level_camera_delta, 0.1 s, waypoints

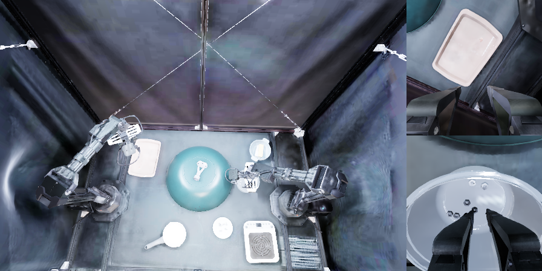R 267 1219 319, 0 100 0, 3 0 100, 15. L -337 1029 464, 0 100 2, -89 1 -46, 35. Camera 1236, 2 90 44, 100 -2 0

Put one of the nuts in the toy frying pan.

R504486492499499499501 L500500500500499500501
